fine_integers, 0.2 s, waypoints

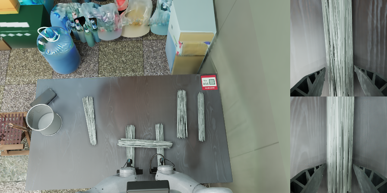R 175 -92 19, 20 0 -98, -1 -100 0, 43. L 175 86 19, 24 0 -97, -1 -100 0, 46. Camera 65 9 1571, 34 -1 -94, -4 -100 0
17495,-9188,1922,31230,-180,3236,4338,17462,8592,1895,-31188,152,-3731,4585

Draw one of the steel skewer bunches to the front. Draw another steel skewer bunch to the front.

16583,-9187,1826,31269,-181,2997,0,16740,8371,1888,-31202,161,-3624,0
